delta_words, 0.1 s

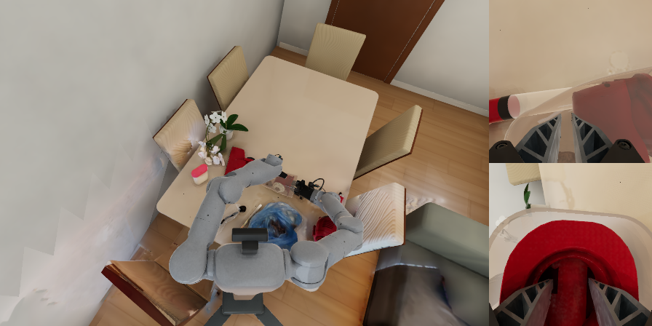R 282 1333 644, -78 29 56, 16 95 -28, 30. L 201 1279 682, 20 91 36, 86 1 -51, 9. Camera 1389, 2 86 50, 100 -2 0

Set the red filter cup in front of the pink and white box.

R left 1 up 2 away 2 close 6 L left 2 down 15 near 14 tipnear 2 cw 1 tipleft 1 open 1
